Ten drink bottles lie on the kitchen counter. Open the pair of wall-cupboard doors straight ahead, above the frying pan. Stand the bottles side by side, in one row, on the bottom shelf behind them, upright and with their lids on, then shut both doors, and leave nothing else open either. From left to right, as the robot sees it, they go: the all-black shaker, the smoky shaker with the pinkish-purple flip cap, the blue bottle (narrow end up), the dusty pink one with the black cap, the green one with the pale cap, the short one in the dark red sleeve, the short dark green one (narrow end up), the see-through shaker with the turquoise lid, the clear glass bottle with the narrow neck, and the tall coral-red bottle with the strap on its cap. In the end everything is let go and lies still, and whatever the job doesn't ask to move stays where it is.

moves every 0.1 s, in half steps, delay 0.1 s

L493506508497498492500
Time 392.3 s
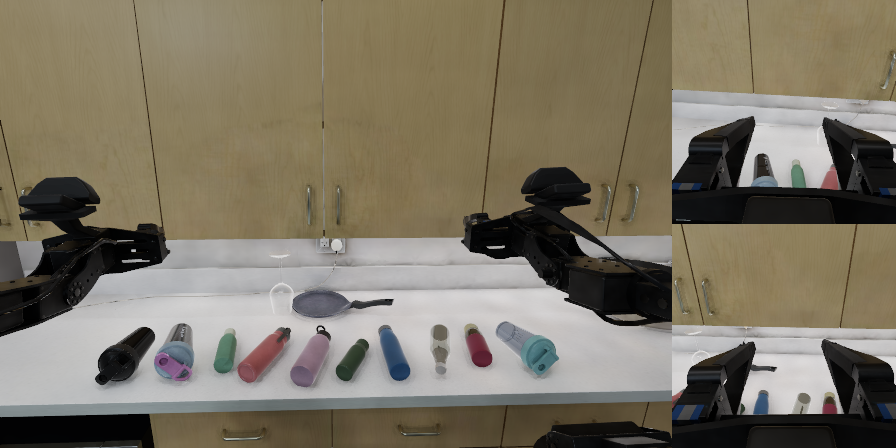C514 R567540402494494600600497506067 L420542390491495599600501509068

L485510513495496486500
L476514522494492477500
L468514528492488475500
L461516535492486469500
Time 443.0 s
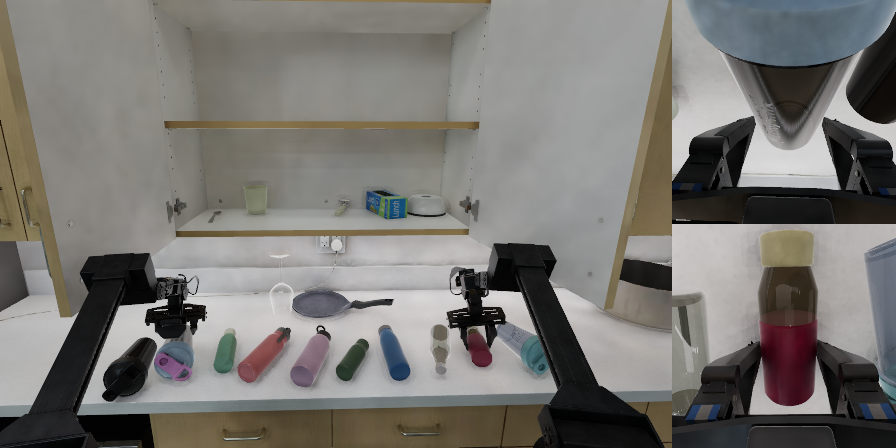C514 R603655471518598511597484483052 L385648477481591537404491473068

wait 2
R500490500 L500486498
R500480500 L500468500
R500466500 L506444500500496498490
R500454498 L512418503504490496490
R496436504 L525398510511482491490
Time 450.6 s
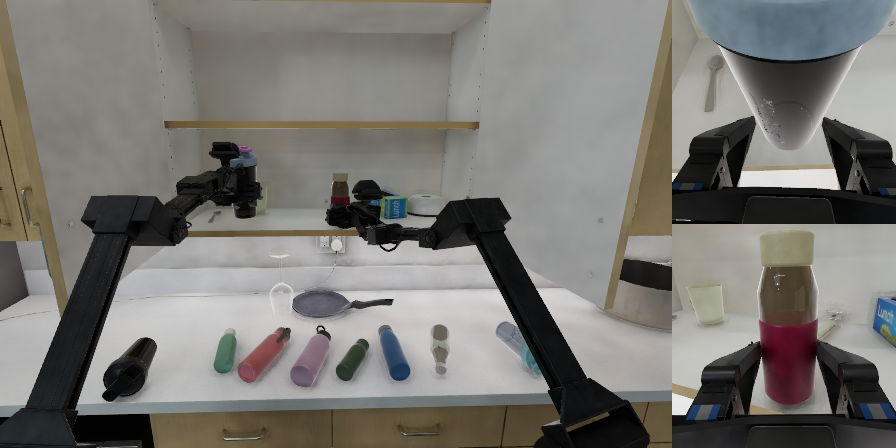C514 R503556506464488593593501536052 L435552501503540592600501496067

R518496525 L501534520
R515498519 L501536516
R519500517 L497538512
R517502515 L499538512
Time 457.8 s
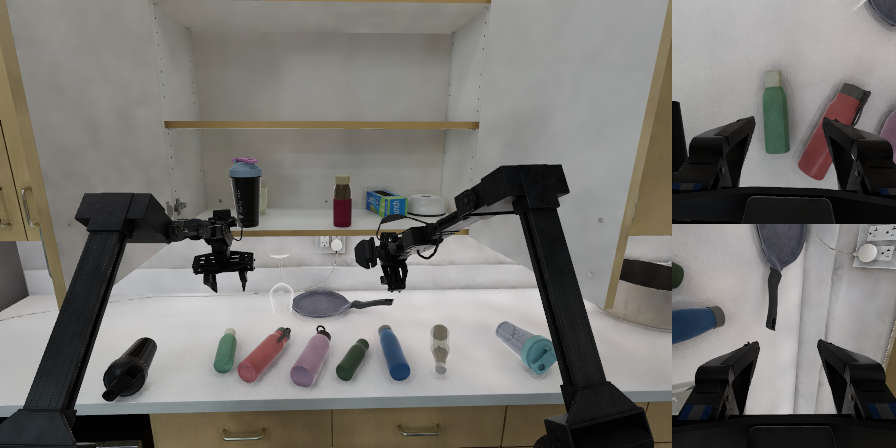C514 R535601479484564575487424563059 L429611472498590543600499508068

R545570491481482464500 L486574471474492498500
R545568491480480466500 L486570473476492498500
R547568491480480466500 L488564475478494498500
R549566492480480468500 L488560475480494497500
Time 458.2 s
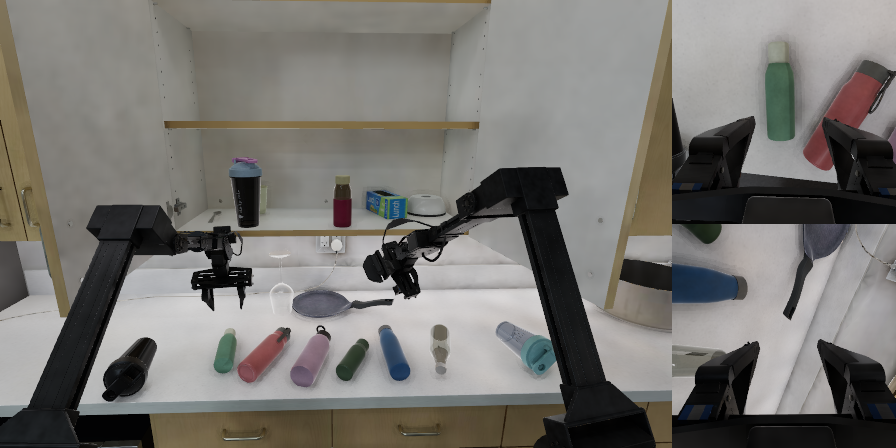C514 R540608477489572568464433565059 L428621469497595532599500511068

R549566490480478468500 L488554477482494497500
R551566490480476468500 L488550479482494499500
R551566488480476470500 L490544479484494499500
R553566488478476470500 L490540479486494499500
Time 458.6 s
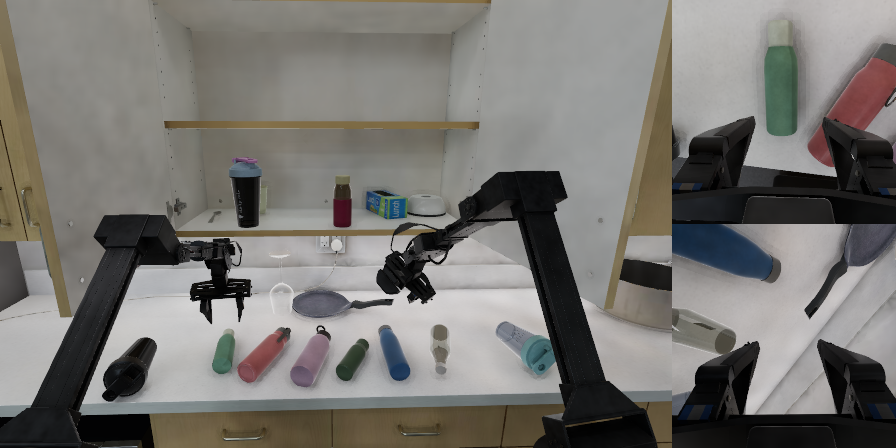C514 R549615475494580559439450561059 L427629465497598521599500513068

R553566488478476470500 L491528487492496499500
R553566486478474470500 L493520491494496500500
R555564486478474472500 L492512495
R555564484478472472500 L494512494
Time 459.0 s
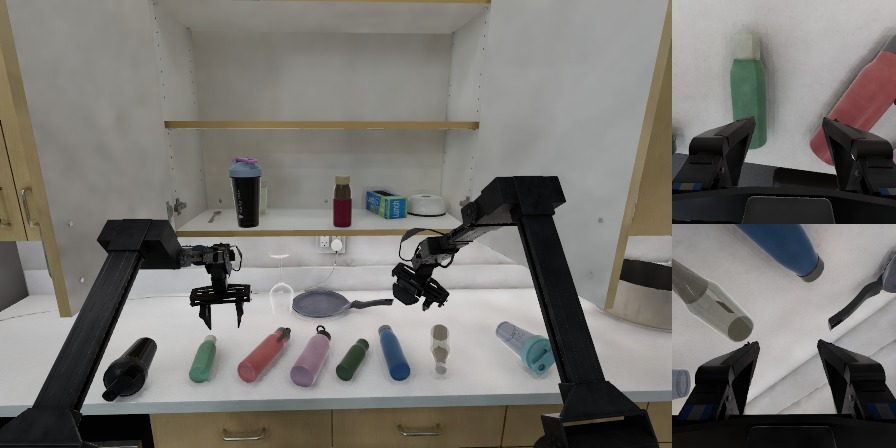C514 R557622473500586550421469552059 L427631464497598519599500514068

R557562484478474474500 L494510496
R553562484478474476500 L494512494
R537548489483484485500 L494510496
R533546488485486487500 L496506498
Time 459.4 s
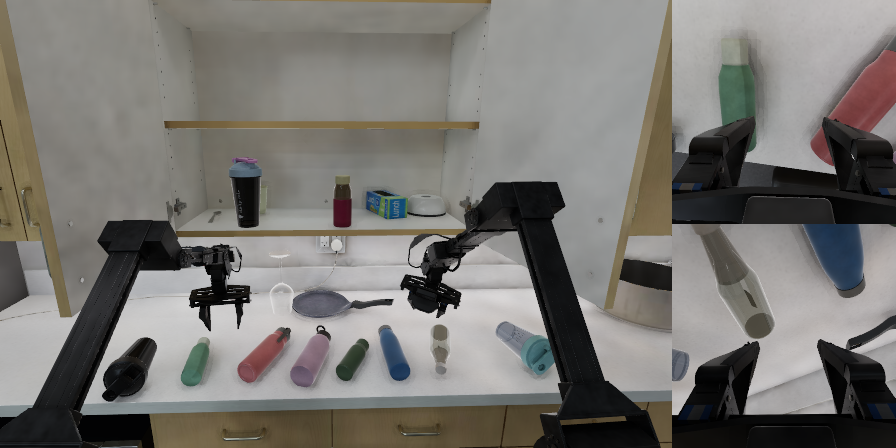C514 R565628471504590543410485541059 L426632464497598518599500515068

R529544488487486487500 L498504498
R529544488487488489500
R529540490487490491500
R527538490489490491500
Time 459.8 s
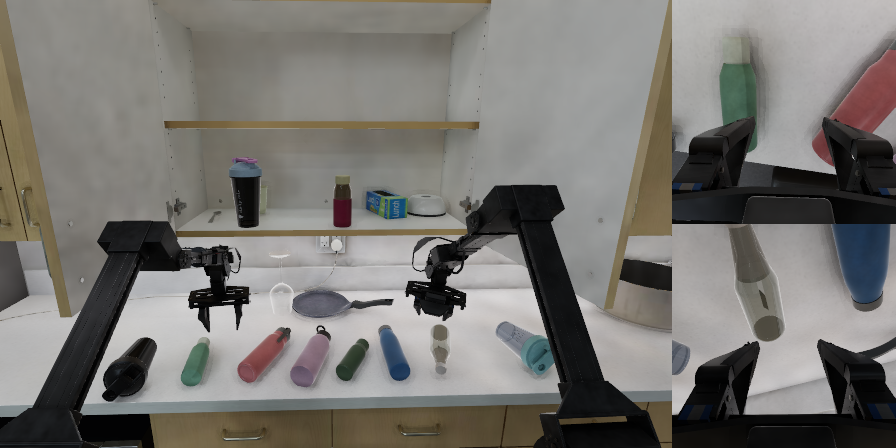C514 R568630470506592540406492534059 L426633464497598517599500515068

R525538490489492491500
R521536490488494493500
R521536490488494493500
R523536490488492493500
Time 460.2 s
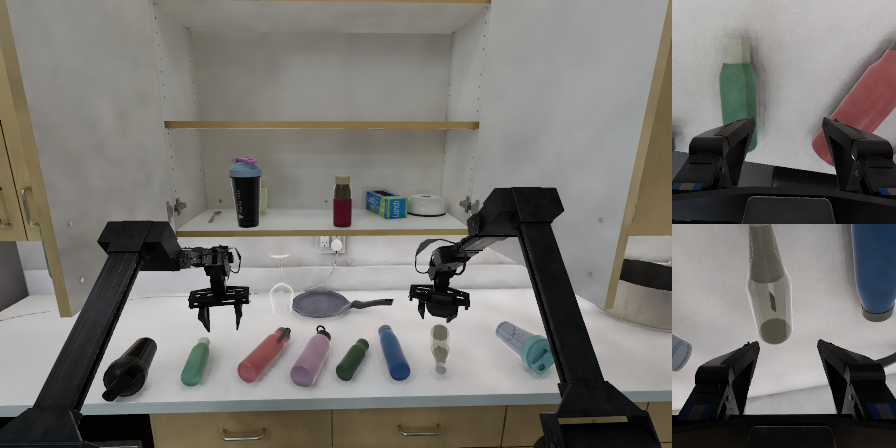C514 R571632470508593537404498528059 L426633464497598517599500515068

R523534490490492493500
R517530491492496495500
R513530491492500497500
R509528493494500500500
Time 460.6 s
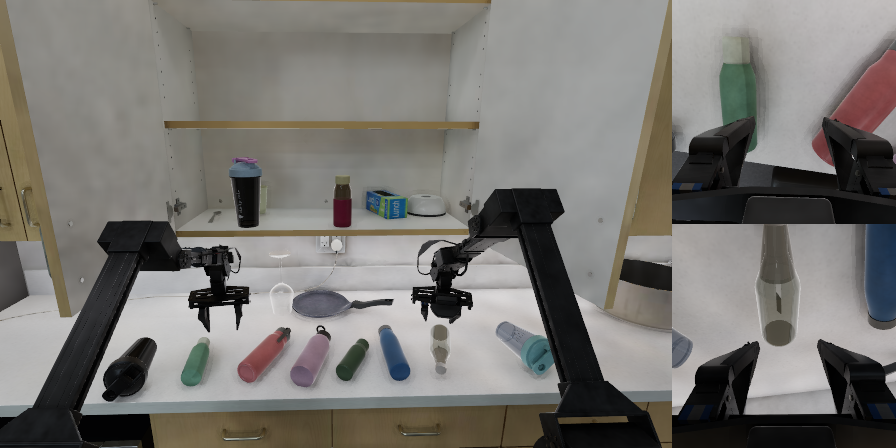C514 R572633470509593536403500525059 L426633464497598517599500515068

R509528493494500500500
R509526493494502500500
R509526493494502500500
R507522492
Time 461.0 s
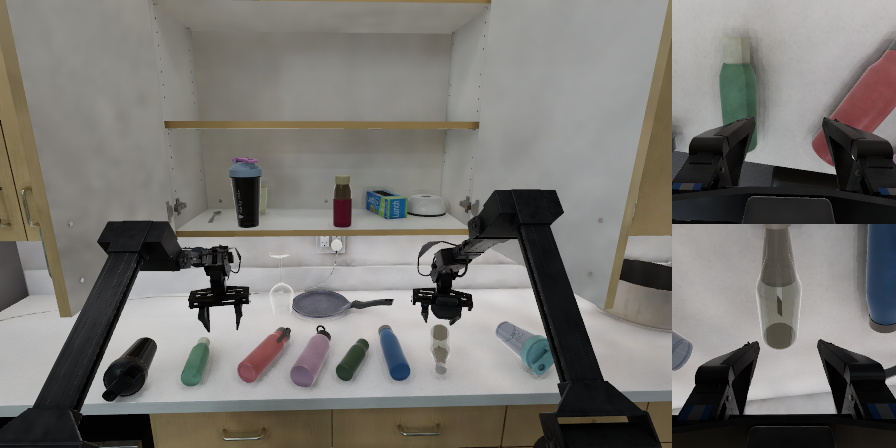C514 R573635469509594534403501524059 L426633464497598517599500515068

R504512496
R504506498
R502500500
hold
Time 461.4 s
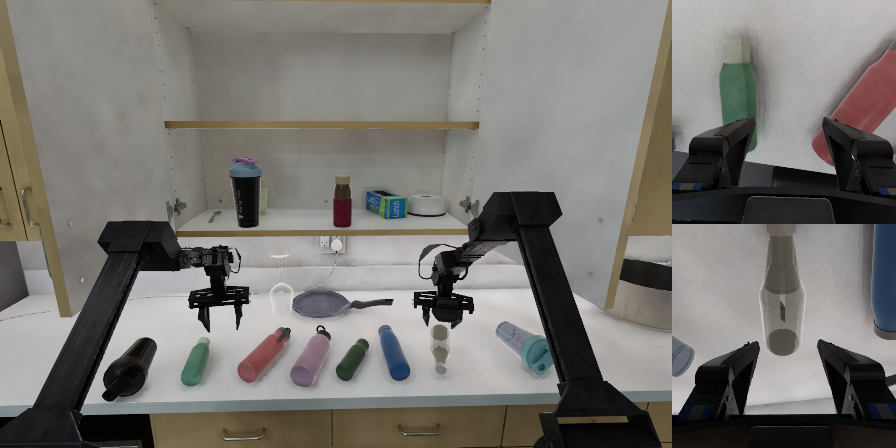C514 R573636469509594533403501525059 L426633464497598517599500515068

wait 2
R504510506500502500509 L481500491
R509522511500504500509 L463500479
R513530515500504500506 L442496468500502500500
R515536517500504500500 L430482467
R513536519 L428484469506504498500
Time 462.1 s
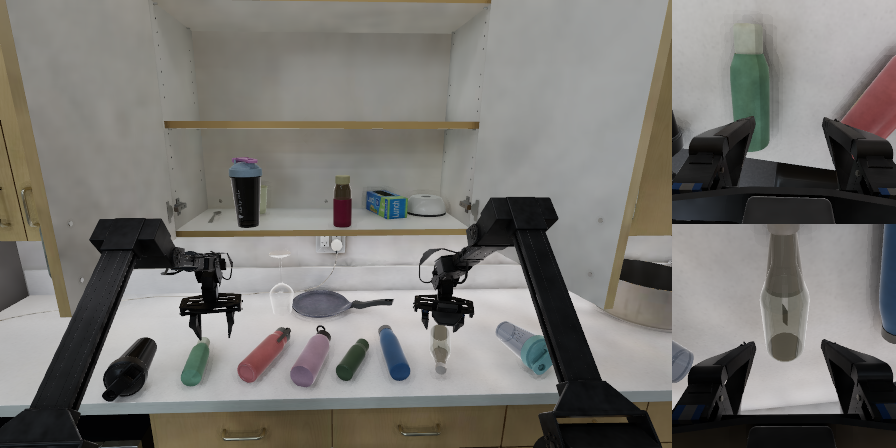C514 R575641471510594532404501526067 L418636458497599515599500514068

R509536519500504500500 L430492467504504500500
R507534517 L457514483
R503530514 L480530501
R503518510 L500524506
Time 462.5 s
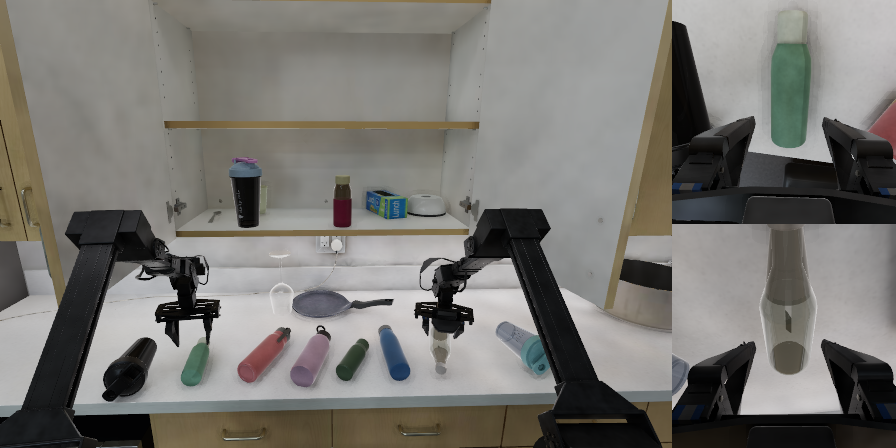C514 R576648473511594532404502528067 L408638455497598517599500514068

R501516508 L506536504
R501514508 L507534509
R501512508 L507532509
R499510508 L505526508
